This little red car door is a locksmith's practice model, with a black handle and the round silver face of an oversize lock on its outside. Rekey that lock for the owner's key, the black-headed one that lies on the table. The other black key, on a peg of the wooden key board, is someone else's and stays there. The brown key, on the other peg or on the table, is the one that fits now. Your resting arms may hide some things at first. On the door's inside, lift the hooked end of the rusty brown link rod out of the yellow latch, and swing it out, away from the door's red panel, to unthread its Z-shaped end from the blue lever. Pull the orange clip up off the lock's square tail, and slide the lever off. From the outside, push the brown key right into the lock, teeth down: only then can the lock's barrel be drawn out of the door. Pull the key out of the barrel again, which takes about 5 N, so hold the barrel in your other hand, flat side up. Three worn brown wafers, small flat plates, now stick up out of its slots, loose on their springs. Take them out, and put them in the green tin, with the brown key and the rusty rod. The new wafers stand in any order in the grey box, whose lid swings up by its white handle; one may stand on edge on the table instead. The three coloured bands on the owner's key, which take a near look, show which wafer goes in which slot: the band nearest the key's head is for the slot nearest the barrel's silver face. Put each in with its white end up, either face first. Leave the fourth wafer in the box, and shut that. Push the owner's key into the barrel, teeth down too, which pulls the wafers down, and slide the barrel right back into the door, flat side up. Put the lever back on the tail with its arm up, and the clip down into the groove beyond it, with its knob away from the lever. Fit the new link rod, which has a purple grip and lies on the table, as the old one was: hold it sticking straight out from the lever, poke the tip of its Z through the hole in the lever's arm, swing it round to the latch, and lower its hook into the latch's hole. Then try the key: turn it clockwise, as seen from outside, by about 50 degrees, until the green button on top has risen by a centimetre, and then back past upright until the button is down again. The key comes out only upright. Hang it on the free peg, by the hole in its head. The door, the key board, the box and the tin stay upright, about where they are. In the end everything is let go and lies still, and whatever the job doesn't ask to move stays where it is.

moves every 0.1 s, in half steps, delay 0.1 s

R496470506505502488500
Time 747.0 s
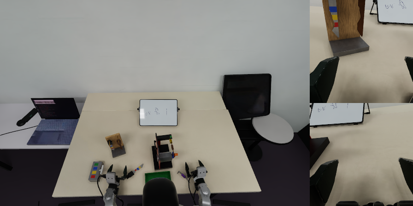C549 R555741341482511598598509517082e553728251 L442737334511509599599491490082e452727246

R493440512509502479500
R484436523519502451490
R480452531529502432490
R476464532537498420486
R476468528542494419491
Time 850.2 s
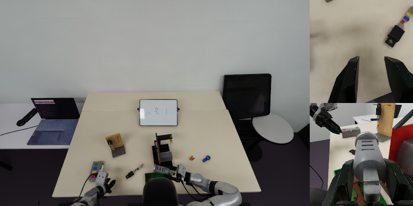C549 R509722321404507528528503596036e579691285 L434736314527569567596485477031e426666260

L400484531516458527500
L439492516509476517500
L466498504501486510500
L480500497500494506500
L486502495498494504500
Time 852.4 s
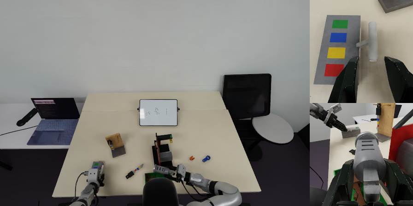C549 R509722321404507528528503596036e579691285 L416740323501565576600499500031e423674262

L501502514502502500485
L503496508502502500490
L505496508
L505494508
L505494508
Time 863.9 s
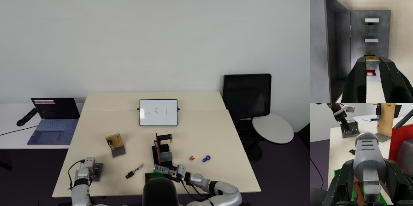C549 R509722321404507528528503596036e579691285 L405743325501593536600500498015e423683275

L500474500
L502488500
L502496502
L500496504
L500496504
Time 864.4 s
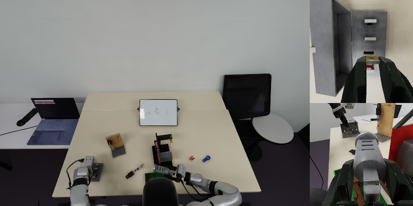C549 R509722321404507528528503596036e579691285 L405740325501594535600500498015e423681275

L500496504
L500496504
hold
hold
hold
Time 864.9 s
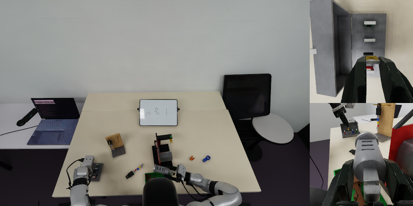C549 R509722321404507528528503596036e579691285 L405739325501593536600500498015e423681275

hold
L520486507500506500490
L541470513500514498490
L585464520502528496490
L617466522501538492490
L639464515501546490490
L644458512503548490490
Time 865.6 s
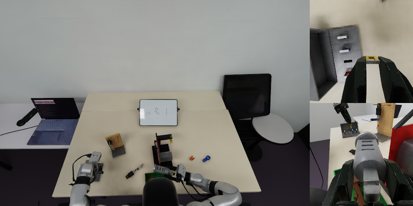C549 R509722321404507528528503596036e579691285 L419732329508593537598499482015e424678274

L642454500503550490490
L641448495503552490490
L643448490505556490490
L643448486505558490490
L642450481507562492490
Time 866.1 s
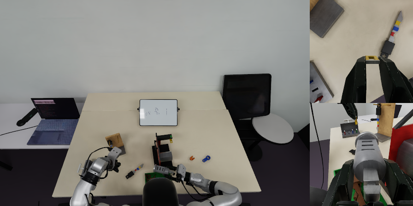C549 R509722321404507528528503596036e579691285 L448721330527590534584495446016e425675278

L640452479508566495490
L626460478508564497490
L616464478508560499490
L591476482508548499490
L569482487508540501490
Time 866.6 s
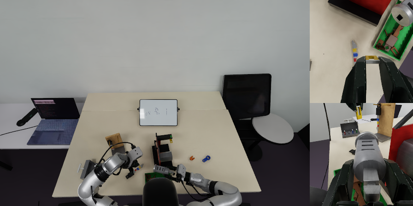C549 R509722321404507528528503596036e579691285 L476711326543587524551498414016e430674288

L557488490508534501490
L557488492510534501490
L551494489508532503490
L545496491508530503490
L543498493508528503490e519484515
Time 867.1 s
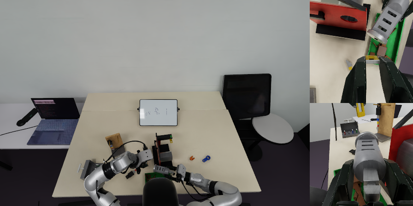C549 R509722321404507528528503596036e579691285 L488708324548586518528505404016e435672294

L541498493508528503490e519484515
L543500491508528503490
L543504491508530505490
L543504491510530505490
L543504493512532505490
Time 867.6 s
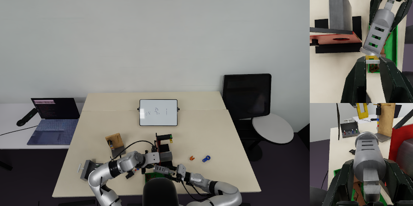C549 R509722321404507528528503596036e579691285 L496707323549586514508511401016e439670297

L541504493512532505490
L541506493514534505490
L539510493514532505490
L539514493514532505490
L528524494510522505490
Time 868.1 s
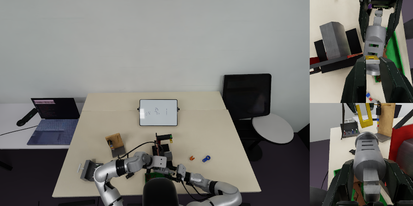C549 R509722321404507528528503596036e579691285 L504709321549587510485519403016e444670300

L518532495506514502490
L510524497502506500490
L506512496
L506504496
L506504496
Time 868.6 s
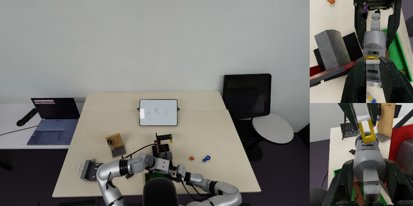C549 R509722321404507528528503596036e579691285 L506712321549587509478522405016e445671302

L504504498
L504504496
L504502498
hold
hold
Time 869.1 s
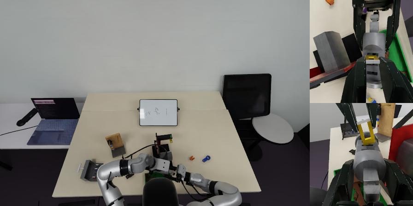C549 R509722321404507528528503596036e579691285 L507713321549587509477522405016e446672302

hold
hold
L500498504500500496490
L500498506503502490490
L500502506503502492490
L500506504
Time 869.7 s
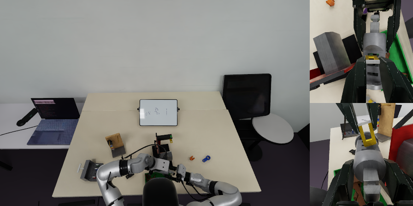C549 R509722321404507528528503596036e579691285 L507713321551586509478523405016e445672302

L504506500
L502510496
L508506495
L512504495
L507504490
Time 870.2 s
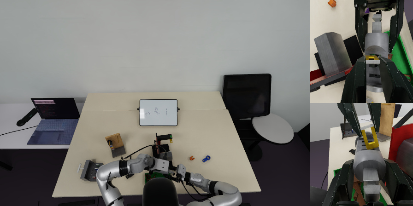C549 R509722321404507528528503596036e579691285 L508715322552585510478525406016e445674302

L499502488
L497502486
L495502484
L497500490492502501490
L498500494484502503490
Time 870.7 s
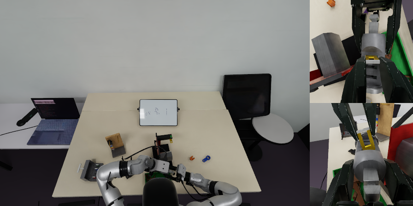C549 R509722321404507528528503596036e579691285 L507715320552585510478525406016e445674302

L500498500480502505490
L502500500478502505490
L502500502480504505490
L502500502482504505490
L502500502484502505490
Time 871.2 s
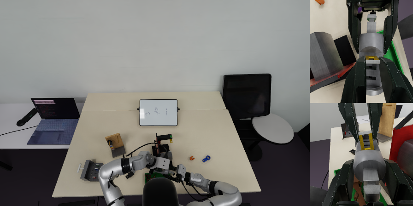C549 R509722321404507527527503596036e579691285 L507716320549587497476510403016e447674303

L502500502484502505490
L502500504486502503490
L504500504488502501490
L502498504
L502496502
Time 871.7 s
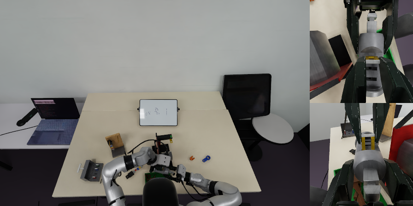C549 R509722321404507527528503596036e579691285 L508717321546588487475499403016e450674305

L502494500
L502496500
L502496500
L502496500
hold
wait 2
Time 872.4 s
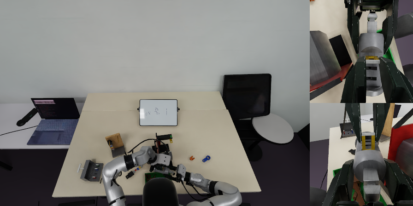C549 R509722321404507528528503596036e579691285 L508716321546588486475498403016e450673305

L502506498
L502512498
L502512498500502500514
L502510498500502500511
L500506498500502500509
L496506500
L496506498
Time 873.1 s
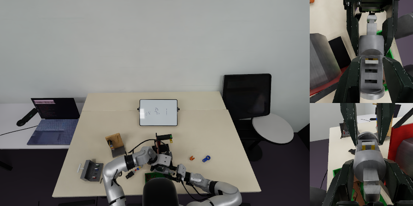C549 R509722321404507528528503596036e579691285 L509717321547587486473499404026e451674305

L496506498
L496490500
L494474504
L496462504
L498458504
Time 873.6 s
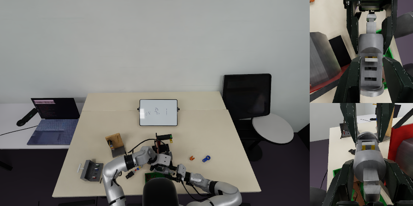C549 R509722321404507528528503596036e579691285 L508716321546588486474499404026e451673305

L500472502
L500484502
L500492500
L500494500
L500494502
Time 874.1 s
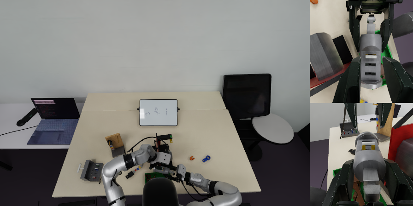C549 R509722321404507528528503596036e579691285 L507712322546588487474499404026e451671304

L502494500
L500494500
L500496502
hold
hold
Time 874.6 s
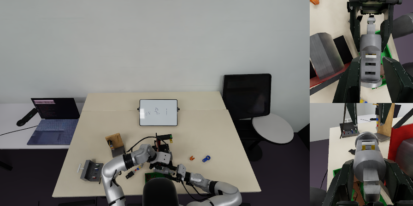C549 R509722321404507528528503596036e579691285 L507711322546588487474499403026e450670304

hold
hold
L486486501500488502500
L472472504500476502500
L429482507498448504500
L397500507496428506500
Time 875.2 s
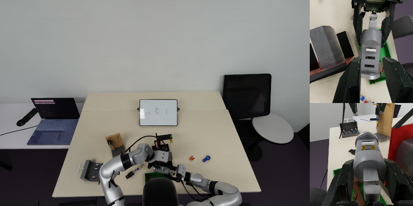C549 R509722321404507528528503596036e579691285 L504708323547588492484499401026e447669302

L373522506493420508500
L371534503491426507500
L371542503494432506505
L371544505496436506505
L373546506496440506500
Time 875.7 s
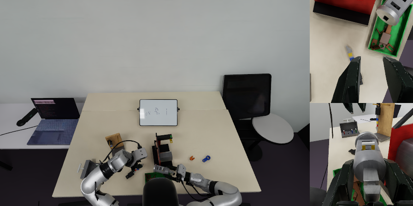C549 R509722321404507528528503596036e579691285 L476713326541590516541497409029e432671289

L373546509498442506500
L373548511498444504500
L369550511496442504500
L367550511496442506500
L363550513498442506500
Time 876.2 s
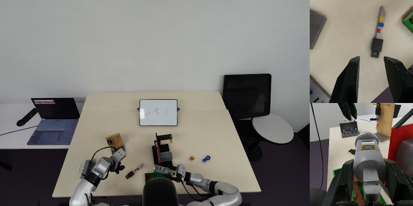C549 R509722321404507528528503596036e579691285 L448722328529591529577496436030e425673277

L361552511497440508500
L357552508497438508500
L361550507496438506500
L367548505496440504500
L386540502496450506500
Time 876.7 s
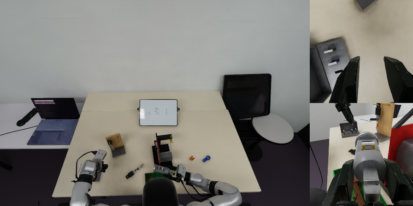C549 R509722321404507528528503596036e579691285 L420732331511592537597498475030e424677276

L402532495494458506500e508536529
L439522490494474506500e505526516
L465510490496486504500
L485500491498494504500
L491504489
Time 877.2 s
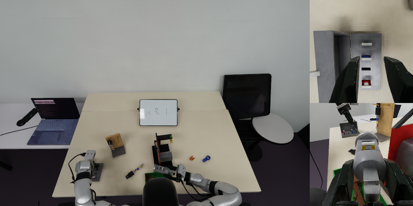C549 R509722321404507528528503596036e579691285 L406737333501593538600500497030e425682281

L495506492
L497508490
L497506492
L496506494
L496502496
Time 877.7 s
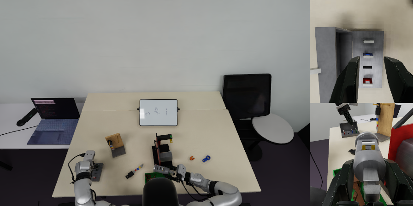C549 R509722321404507528528503596036e579691285 L406737332501593537600500498030e425682281

hold
hold
hold
L498514500
L498528498502502502500
L500536500
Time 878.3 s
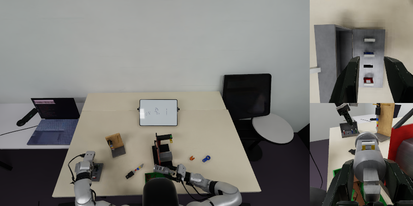C549 R509722321404507528528503596036e579691285 L405739331500594535600501498030e425683281

L504532506
L505528510506500498500
L503528508
L502516506
L503506508
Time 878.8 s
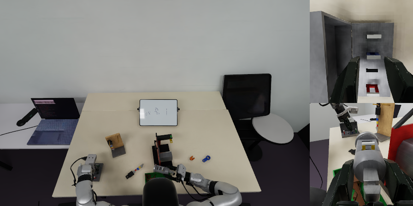C549 R509722321404507528528503596036e579691285 L405746331499593536600502497030e425686281

L502500504
hold
L502500504
L502500504
hold
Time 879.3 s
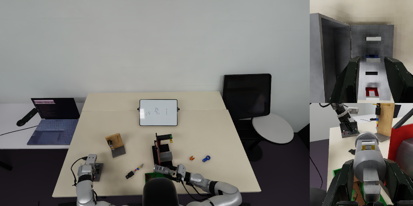C549 R509722321404507528528503596036e579691285 L405747331499593537600502497030e425687281

hold
hold
hold
L500500500500500498470
L500500500500500500470
L500500500500502500483
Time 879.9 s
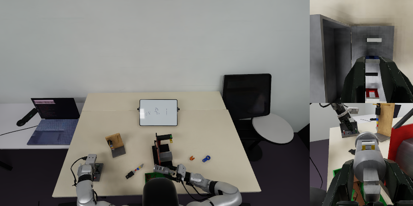C549 R509722321404507528528503596036e579691285 L405747331499593537600502498016e425687281

L500500500498502500485
L500500500498502500485
L500500500500500500485
L500492500
L502484500
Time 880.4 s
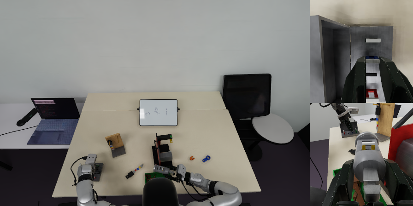C549 R509722321404507528528503596036e579691285 L405746331500593537600501497016e426687281

L498478498
L500474500
L500468500
L500460500
L500472500
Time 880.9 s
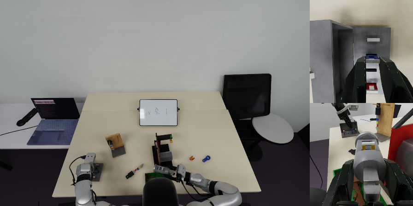C549 R509722321404507528528503596036e579691285 L405742331499593537600502498016e425685280

L500486498
L498498496
hold
L496496500
L496498500
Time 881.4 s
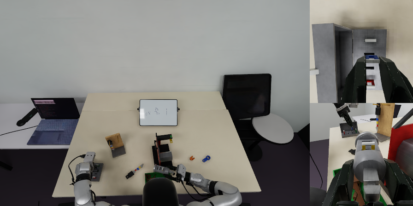C549 R509722321404507528528503596036e579691285 L405739331500593537600501498016e425683280

hold
hold
hold
L522484507500508500490
L545468517500518500490
L591456520500536498490
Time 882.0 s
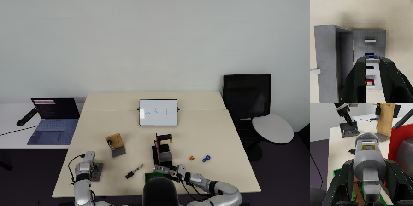C549 R509722321404507528528503596036e579691285 L406737332501593538600501496016e425682280

L621454518502548496490
L640450507504556494490
L648444502507560490490
L647440492507560492490
L647438488507562492490
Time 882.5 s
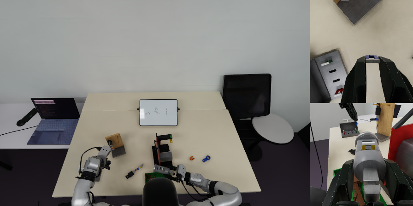C549 R509722321404507528528503596036e579691285 L431726335516591537592500461016e425677278

L648440480507564492490
L646442478508568495490
L646450474510570495490
L640454473512570497490
L620464474510562499490
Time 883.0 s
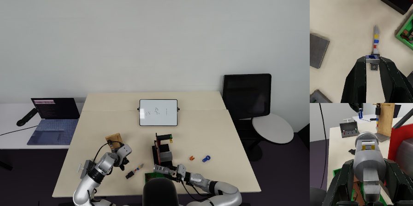C549 R509722321404507528528503596036e579691285 L462714331536588531563501422016e427674282

L602470477510556499490
L577480481510546501490
L567484486510540501490
L557490488510534503490
L549494489508530503490
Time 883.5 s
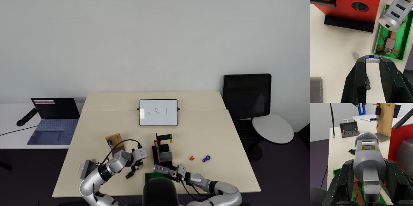C549 R509722321404507528528503596036e579691285 L481708327546586521530507405016e432672290

L545496491508528503490
L545496493508528501490
L545496491510530503490
L543498491510530503490
L545500491510532503490
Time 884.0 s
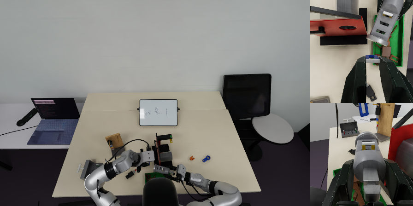C549 R509722321404507528528503596036e579691285 L490708325549586516510513401016e436672294

L543502493510530503490
L545502493512532503490
L543502493512532505490
L543506491512532505490
L541510493512530505490
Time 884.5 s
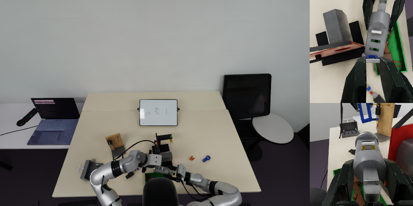C549 R509722321404507528528503596036e579691285 L499708323549586510488519403016e440672298

L528520496508520503490
L520528497506512500490
L510522499504504498490e503524508
L508512497e504516506
L508498499
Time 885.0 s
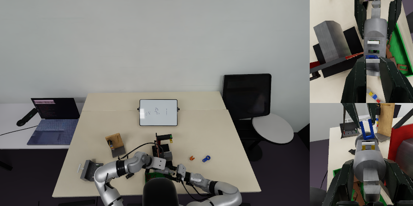C549 R509722321404507528528503596036e579691285 L502713323549587509477522405016e442674301

L508494499
L508494499
L508494499
L506496498
L504496498
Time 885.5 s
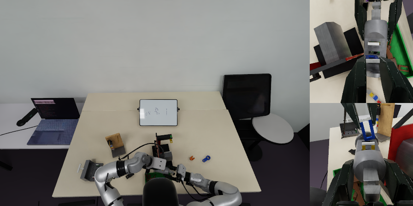C549 R509722321404507528528503596036e579691285 L503713323549587509477523405016e443675301

hold
hold
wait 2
L500502500500502496490
L498502502501504492490
L498508500500504494490
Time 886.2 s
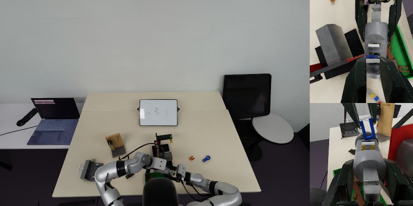C549 R509722321404507528528503596036e579691285 L504713322550586509476524406016e443675301

L498512502
L500512500
L500514500
L504512498
L508510497
